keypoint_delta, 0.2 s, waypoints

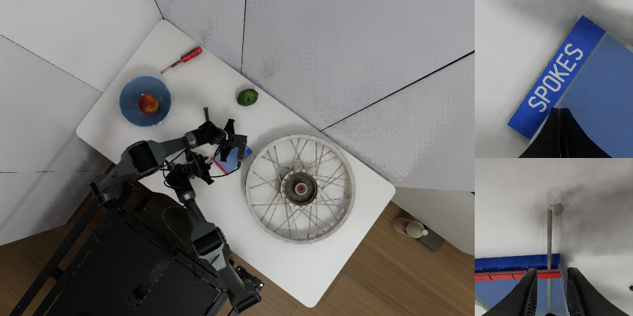R -114 1330 52, 37 90 25, -59 2 81, 19. L -7 1341 127, 35 94 -6, -20 1 -98, 0. Camera 1371, 0 100 5, 100 0 0

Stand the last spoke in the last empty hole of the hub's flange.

R504526501500500498500500498 L497514499490504498490504498
